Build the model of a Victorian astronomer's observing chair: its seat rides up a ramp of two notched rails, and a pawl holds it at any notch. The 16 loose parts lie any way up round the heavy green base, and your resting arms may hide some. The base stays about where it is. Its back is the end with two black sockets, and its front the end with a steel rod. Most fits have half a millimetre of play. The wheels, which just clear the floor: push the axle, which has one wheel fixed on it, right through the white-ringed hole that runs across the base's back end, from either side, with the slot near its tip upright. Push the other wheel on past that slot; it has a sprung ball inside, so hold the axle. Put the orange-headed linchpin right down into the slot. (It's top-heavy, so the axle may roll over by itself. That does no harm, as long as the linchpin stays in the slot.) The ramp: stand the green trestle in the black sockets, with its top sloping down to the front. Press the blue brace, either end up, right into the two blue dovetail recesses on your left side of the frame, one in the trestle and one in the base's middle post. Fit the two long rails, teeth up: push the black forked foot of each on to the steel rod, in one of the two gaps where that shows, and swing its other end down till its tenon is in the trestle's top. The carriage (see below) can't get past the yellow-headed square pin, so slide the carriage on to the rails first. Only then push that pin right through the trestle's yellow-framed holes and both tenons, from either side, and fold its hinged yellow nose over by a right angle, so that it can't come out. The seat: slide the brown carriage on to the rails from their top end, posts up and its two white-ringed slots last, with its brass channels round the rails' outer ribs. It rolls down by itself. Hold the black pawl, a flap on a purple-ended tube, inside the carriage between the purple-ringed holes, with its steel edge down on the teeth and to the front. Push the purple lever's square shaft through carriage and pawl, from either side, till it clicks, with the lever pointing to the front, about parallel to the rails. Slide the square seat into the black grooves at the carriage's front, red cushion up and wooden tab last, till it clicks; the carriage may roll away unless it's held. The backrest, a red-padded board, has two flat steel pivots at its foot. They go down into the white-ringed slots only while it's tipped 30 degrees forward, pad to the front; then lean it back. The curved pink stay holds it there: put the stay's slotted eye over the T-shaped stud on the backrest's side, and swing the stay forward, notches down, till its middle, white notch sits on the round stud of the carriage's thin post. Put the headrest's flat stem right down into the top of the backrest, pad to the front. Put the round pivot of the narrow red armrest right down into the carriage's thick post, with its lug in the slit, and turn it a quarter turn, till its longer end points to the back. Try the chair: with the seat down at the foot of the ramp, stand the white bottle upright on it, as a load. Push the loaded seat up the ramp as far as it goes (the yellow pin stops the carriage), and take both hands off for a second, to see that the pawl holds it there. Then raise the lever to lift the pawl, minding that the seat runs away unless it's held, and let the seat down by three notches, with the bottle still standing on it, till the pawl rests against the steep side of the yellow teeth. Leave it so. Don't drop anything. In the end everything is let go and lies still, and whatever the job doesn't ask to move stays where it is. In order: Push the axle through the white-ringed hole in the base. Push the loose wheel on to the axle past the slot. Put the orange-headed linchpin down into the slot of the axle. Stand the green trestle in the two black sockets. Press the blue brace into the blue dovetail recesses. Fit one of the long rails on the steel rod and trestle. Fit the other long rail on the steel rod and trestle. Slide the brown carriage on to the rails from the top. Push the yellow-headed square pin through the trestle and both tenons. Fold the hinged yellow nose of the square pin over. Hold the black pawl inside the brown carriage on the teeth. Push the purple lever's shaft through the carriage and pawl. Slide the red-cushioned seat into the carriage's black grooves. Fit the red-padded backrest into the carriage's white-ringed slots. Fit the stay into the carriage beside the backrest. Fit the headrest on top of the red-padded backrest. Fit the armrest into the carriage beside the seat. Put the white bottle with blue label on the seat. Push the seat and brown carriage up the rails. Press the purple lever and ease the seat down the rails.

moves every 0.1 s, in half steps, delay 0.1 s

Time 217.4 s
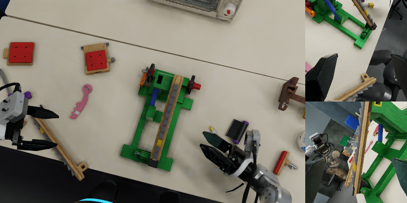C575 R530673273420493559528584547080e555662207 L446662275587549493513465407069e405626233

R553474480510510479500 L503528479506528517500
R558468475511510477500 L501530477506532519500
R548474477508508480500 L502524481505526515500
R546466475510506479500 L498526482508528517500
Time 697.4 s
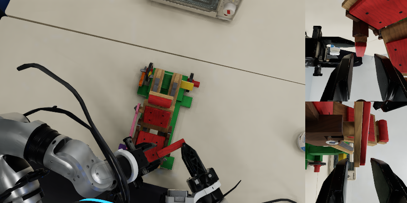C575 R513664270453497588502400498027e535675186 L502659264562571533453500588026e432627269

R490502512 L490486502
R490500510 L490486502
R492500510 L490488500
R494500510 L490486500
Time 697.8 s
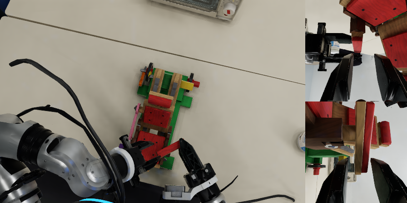C575 R512664272453498588502400499027e535676189 L500657265562571533453500588026e430626267

R494500510 L490488500
R495500507 L494492499e498502500
R497500505e491508506 L498496498
Re491506504
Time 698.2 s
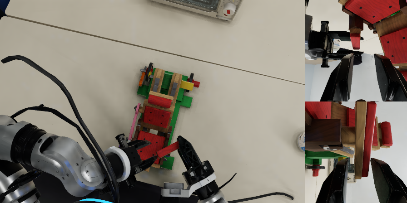C575 R511664273453498588503400499027e535677190 L499655265563571533453500588026e429626267

hold
hold
hold
hold
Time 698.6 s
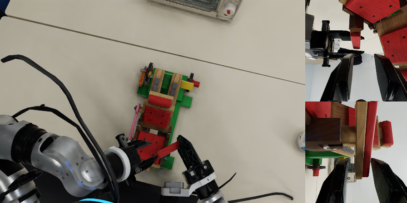C575 R511664274453498588502400499027e534678190 L499655265563571533453501588026e429626267

hold
hold
R496500501
R494498501500496498500
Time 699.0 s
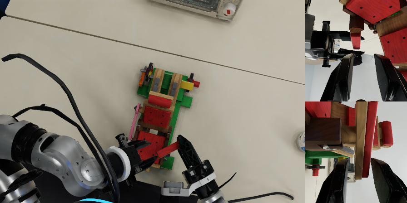C575 R511664274454498589502400499027e534678191 L499655265562571533453501588026e429626267

R494498499500496498473
R496498499500496498473
R498500498498498500488
R498500498500500500488
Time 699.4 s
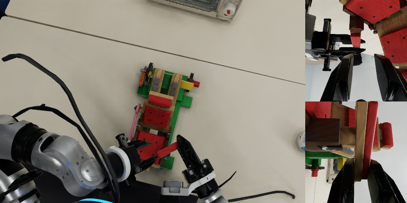C575 R511664274452499588501400499013e534678191 L499655264562571532453501588026e429626267

R498500498500500500488
hold
hold
hold
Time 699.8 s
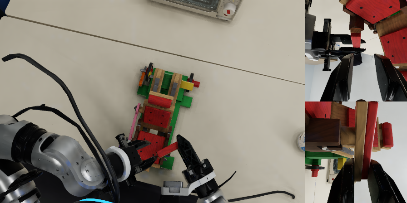C575 R511664274453499588501400499013e535678192 L499655264562571532453501588026e429626267

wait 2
R494502501498486500490
R493504506498474498490
R491504506498464500490
R493504506498464502490
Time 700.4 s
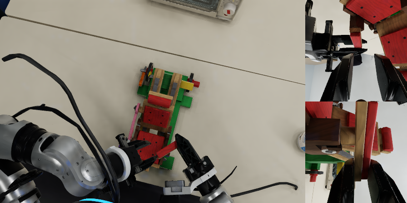C575 R509663275442499581499400498013e540676195 L499655264562571532453501588026e429626267

R491504504497462503490
R491504504497462503490
R491506504497464503490
R492506502497464503490
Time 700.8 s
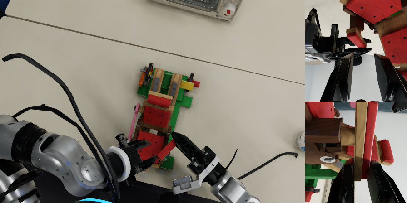C575 R507663275424499565500400498013e547672204 L499655264562571532453501588026e429626267

R492506502496464501490
R492506502496462501490
R492506500496464501490
R492506500496464501490
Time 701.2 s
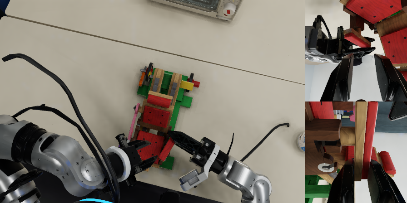C575 R505663275411499545500400498013e550668215 L499655264562571532453501588026e429626267

R492506500498464500490
R491506498498462498490
R496506499498476498490
R500506500496490499490
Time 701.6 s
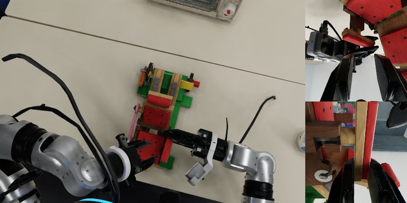C575 R503663275403499525501400499013e550666225 L499655264562571532453501588026e429626267

R502506502
R502504502
hold
hold
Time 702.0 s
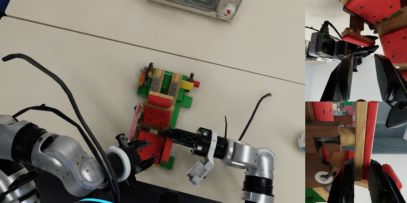C575 R503663275403498525502400500013e550665227 L499655264562571532453501588026e429626267

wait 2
R502500502500502500514
R500496502500502502513
R500494502500502502509
R501488506
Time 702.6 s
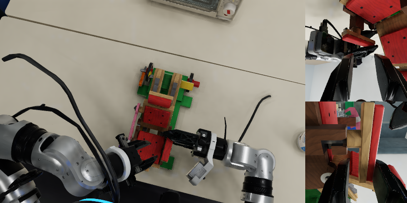C575 R502665274403499525501400501024e550665227 L499655264562571532453501588026e429626267

R503488505
R506488507
R506488507
R506488507
R506488507
R506488507
R506488507
R506488507
R506488507
R506488507
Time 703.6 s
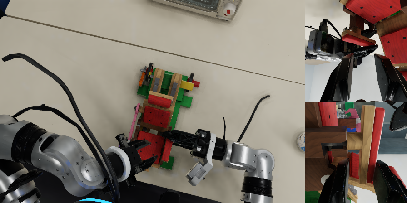C575 R502665274403499525502400501024e550665226 L499655264562571532453501588026e429626267

R503490505
R501494504
R501494504
R500496502
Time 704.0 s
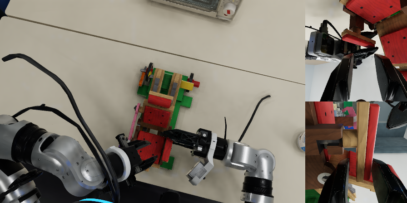C575 R503664275403498525502400500024e550665227 L499655264562571532453501588026e429626267

R500496502
R500496502
R500496502
R500496502
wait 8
R530498497502502502500 L495488505492494494500
R560494495505504503500 L490478508482488486500
R562498492504504501500 L489476507480486484500
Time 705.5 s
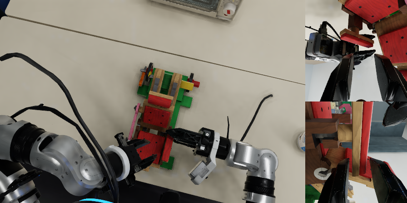C575 R507662275404495527505400498024e551663227 L498653266563570533450505586026e427626266

R541490511511512504500 L497476505477486481500
R522472532519520512500 L504474507474482477500
R521456547526530517540e506494490 L505472513470478474500
R523452548527532519540e508494488 L505472513468476475500
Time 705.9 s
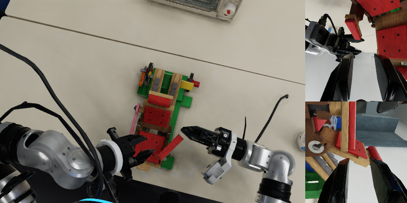C575 R514658279408488536508401487039e554659225 L497649267568567530443524578026e423627264

R529450545523534519540 L504472518468476475500
R532448544521534522524 L502472518468476475500
R542446542519536522511 L499474521468476475540
R548442540519538522500 L497474523468476475540
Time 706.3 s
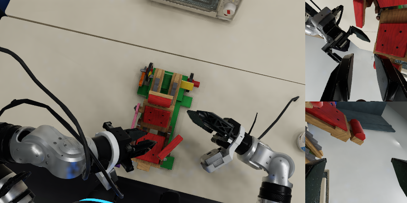C575 R519649287419472552515405472081e555659223 L497645271573562528437546563041e420628262

R555446535515538523500 L495476524466476477540
R560448531514538526500 L494476526466474477521
R566450528511536528500 L490478527466474477508
R569454525509536529500 L488480527466474477500
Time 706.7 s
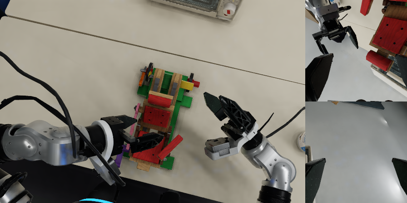C575 R529640293438457566521410461081e554661222 L496641275576558528436564542081e417629260

R575458522506536527500 L486482528467476479500
R578464519504536528500 L484484528467476479500e488514492
R583470512503534530500 L482486529465476479500
R584474510503534530500 L479484527467476479500
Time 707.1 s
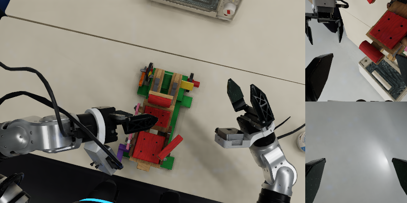C575 R543634297462447576526415454081e554662220 L493640280579555528440578517081e415631258

R587480505501534531500 L476484528467476481500
R587486503497532531500 L476488528467476479500
R587494497495530534500 L473492527465476479500
R587496493498528535500 L471494527465476481500
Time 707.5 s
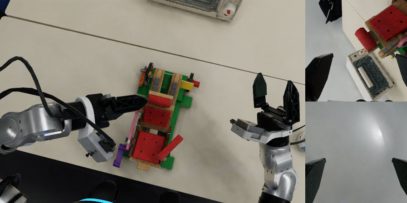C575 R559632298489444582532420449081e553664218 L489638286580552529448585492081e413632255

R581502488498526537500 L471496525465476481500
R579506486498524537500 L470496523465476481500
R574512481498522537500 L468498522465478481500
R571516478501522539500 L468500522465478481500
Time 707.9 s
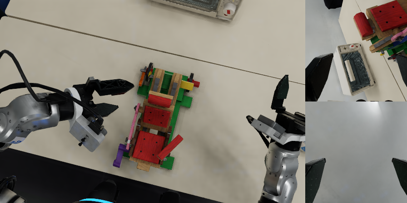C575 R573633297515445582542428445081e552666216 L483639290581551530459585466081e410632252

R568524474501520539500 L466502520465478479500
R566526473501518539500 L465504518465478479500
R561534472499516539500 L465506516463478482500
R557538473499516539500 L464506514463480482500
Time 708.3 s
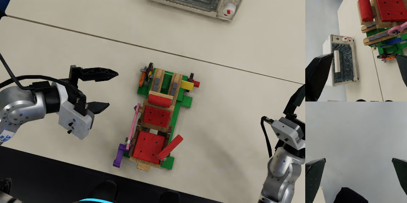C575 R585638292537452579552440439081e551669214 L477640294582549531474579444081e408631248

R553544472497516540500 L464510512463480482500
R549546471497514540500 L461512511463480482500
R544552469497512540500 L462510506463480482500
R540556468497512540500 L462510504461480482500
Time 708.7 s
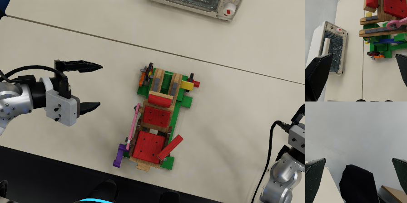C575 R595647287556466576561454435081e549671212 L470642297583547531490566425081e407631245

R534560468495510540500 L464512502461482480500
R530562469495510540500 L464512502461482480500
R522564468495508540500 L463512498463482480500
R518568469495506540500 L462510496463482480500
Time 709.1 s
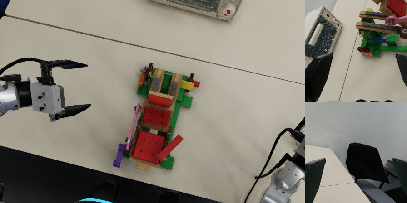C575 R601659282567485572567470432081e547673209 L463645297584546530506546412081e406629241

R509568469493504541500 L462510494463482480500
R505568468493504543500 L463508492463482480500
R497568468493502543500 L463508490463482480500
R491570469495500542500 L464508488462484478500
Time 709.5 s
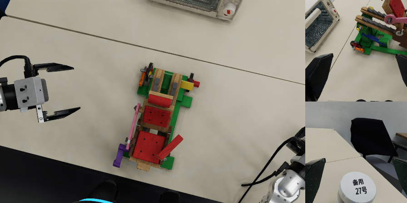C575 R602672276570506571571487431081e545675206 L456647296586543529520524405081e405628237

R483568471495500540500 L464508484462484476500
R479566472495498540500 L465506481462484478500
R483542481496498526500 L477502489474490485500
R492518490498498511500 L478502486474490483500
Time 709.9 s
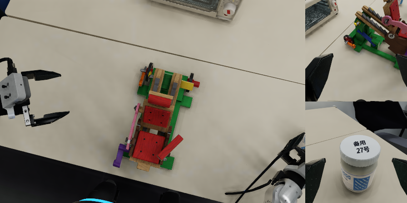C575 R600683272566525570572504431081e543676204 L450649294588539528530501405081e405626234

R496506493 L474502483469488480500
R499504494 L468500476464486477500
R499502494 L470498476466488477500
R499500494 L480496482476490483500
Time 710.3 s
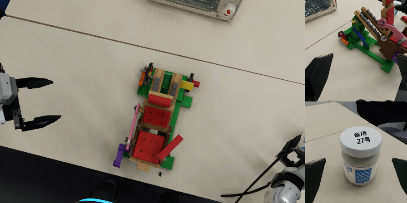C575 R599684272565526571573505431081e542677203 L445649290590534527535480409081e405625232

R499500494 L484496485478492486500
R499500494 L484496485480494486500
R501500496 L484496485481494488500
R501500496 L485496487483492487500
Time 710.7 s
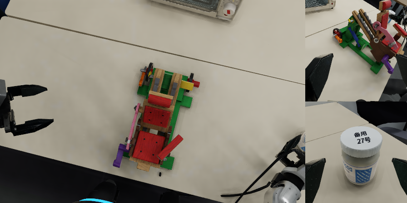C575 R599684271565526571573505431081e542677203 L443649288592530527536466413081e406624230

R501500496 L490496490488494492500
L490496490488494492500e495510489
L489494488488496490500e495512487
L485502487484496493500
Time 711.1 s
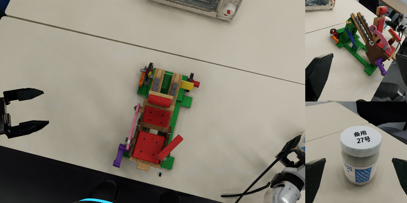C575 R599684271565526571573505431081e542677203 L442646286593524527535460415081e405624229

L487512489485496497500
L493504495494496499500
L497502497
hold
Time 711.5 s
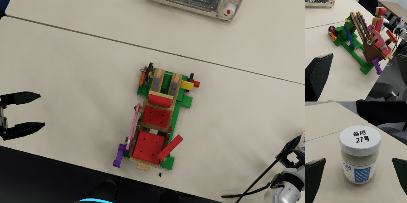C575 R599684271566525571573504431081e542677202 L440648285593526527537455419081e405625228

hold
hold
hold
hold
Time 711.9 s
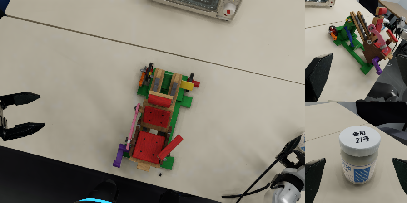C575 R599684271566525571573504431081e542677202 L440648285593526528537454419081e405625228

hold
hold
R513510513498502498500
R524520523495504497500
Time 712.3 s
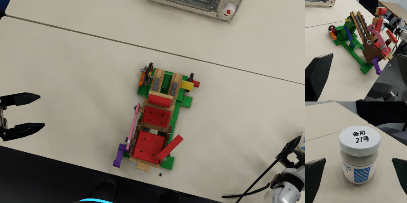C575 R599684272566525571572504431081e543677204 L440648285593526528537454419081e405625228

R530526524493504497500
R526522517495504495500
R522516516
R518510516
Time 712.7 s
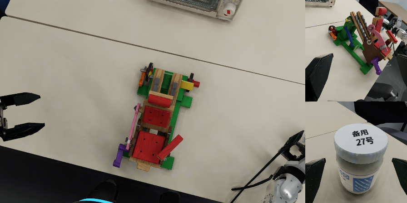C575 R604688275568525569571501429081e544676209 L440648285593526528537454419081e405624228

R516508515
R515504513
R510502510
R510504510
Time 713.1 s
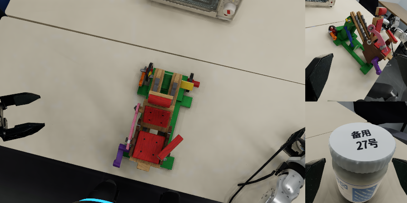C575 R606690277568526568571501429081e545675212 L440648285593526528537454419081e405624228

R511502512
R511500512
R508498506
R503496505
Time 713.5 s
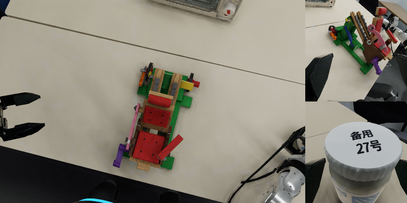C575 R607691279568526568571501429081e545675214 L440648285593526528537454419081e405624228

R501496506
R501494506
R501494504
R501494504
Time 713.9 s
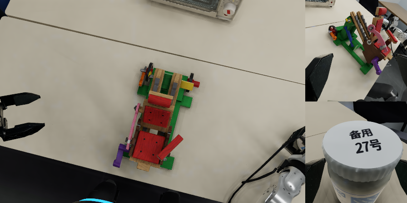C575 R607691279568526568571500429081e545675214 L440648285593526528537454419081e405624228

R501494504
R501494504
R501494504
R501494504
R501494504
R501494504
R501494504
R501494504
R501496504
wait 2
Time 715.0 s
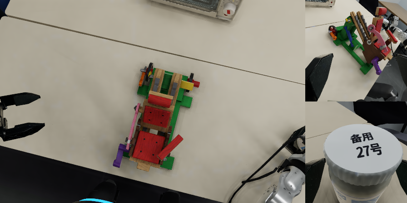C575 R607690279568526569571500429081e545675214 L440648285593526528537454419081e405624228

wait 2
R500500500500500500460
R500500498500500500460
R500490498500500500460
R500480498500500500460
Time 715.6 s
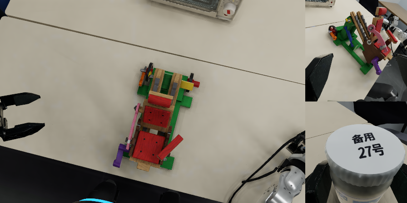C575 R607690279568526569571500430058e546674214 L440648285593526528537454419081e405624228

R500460498500500500460
R502444498502502500460
R502458498
R500480498
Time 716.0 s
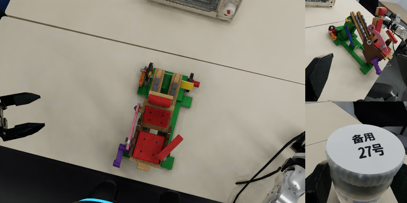C575 R607683279568525569571499430058e547673213 L440648285593526528537454419081e405624228

R501494496
R503494495
R503496495
R503496495
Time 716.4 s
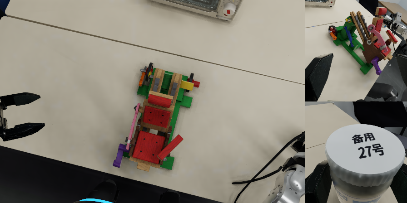C575 R607683279568526569571499430058e547673213 L440648285593526528537454419081e405624228

R503496497
R503496497
R503496497
R503496497
R503496497
R503496497
R502496498
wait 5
